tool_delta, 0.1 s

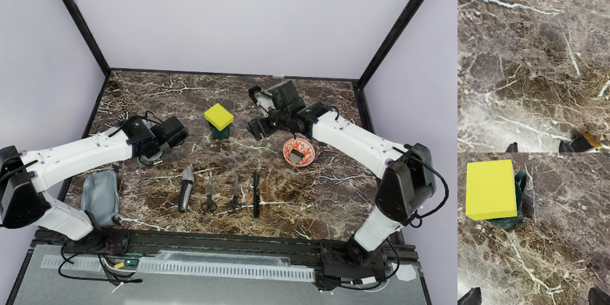R 111 694 493, -39 77 50, 79 0 61, 88. L -224 721 392, -21 87 44, 91 0 42, 32. Camera 866, 1 88 48, 100 -1 0

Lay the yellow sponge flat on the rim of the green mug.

R500500499500500500499 L500500500500500500501
